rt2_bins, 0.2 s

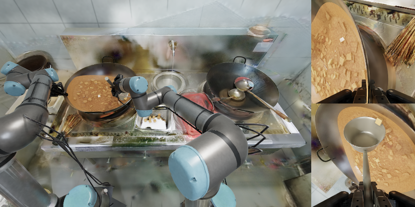R 557 234 366, 56 61 -55, -80 25 -54, 16. L 602 591 245, 21 -44 -88, -35 80 -48, 8. Camera -75 -14 965, 63 -1 -77, -2 -100 0

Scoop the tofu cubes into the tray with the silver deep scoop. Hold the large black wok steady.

0 118 128 132 128 128 128 255 128 128 128 128 128 128 254
